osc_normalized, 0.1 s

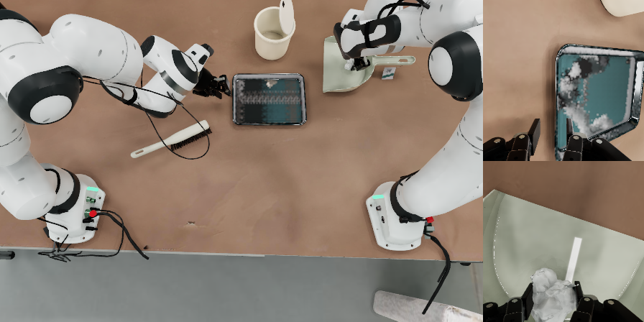R 509 -409 45, 0 0 -100, 96 28 0, 49. L 361 50 64, 2 -56 -83, 3 -83 56, 34. Camera -190 -8 1175, 27 -1 -96, 2 -100 1

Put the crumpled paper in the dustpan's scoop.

[0.000, 0.001, -0.017, 0.000, 0.000, 0.000, 0.79, 0.002, -0.012, -0.012, 0.000, 0.000, 0.000, 0.23]
